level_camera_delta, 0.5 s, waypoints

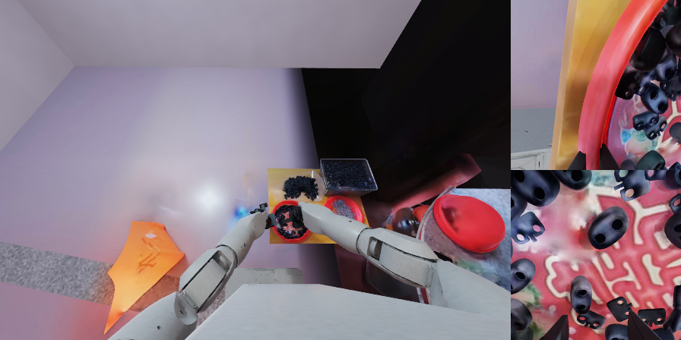R 230 1067 256, 1 100 0, -26 1 97, 35. L 94 1078 249, 37 93 6, 91 -38 17, 7. Base. Camera 1106, 0 87 49, 100 0 0

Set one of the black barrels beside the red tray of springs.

R501508498499510500499 L501498500500500501495 B500500500
